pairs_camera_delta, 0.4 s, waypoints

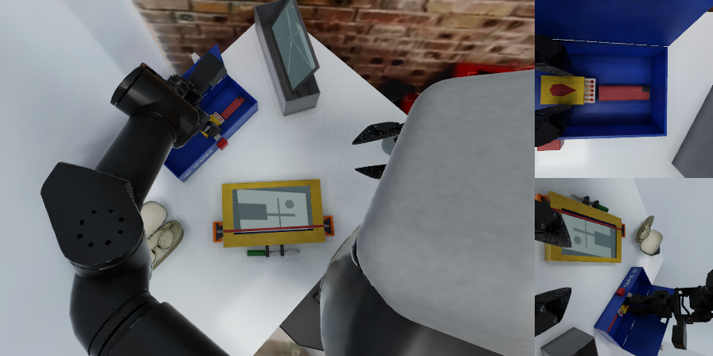R 186 -45 682, -83 15 54, -5 -98 18, 51. L -149 -141 867, 18 0 98, 72 68 -13, 35. Camera 854, 0 -19 -98

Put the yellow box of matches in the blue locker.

R: position x=+0 y=+0 z=+0 rotation rx=+0.0 ry=+0.0 rz=+0.1 grip=+1 | L: position x=+1 y=+1 z=+4 rotation rx=-0.2 ry=+0.0 rz=-0.1 grip=+15
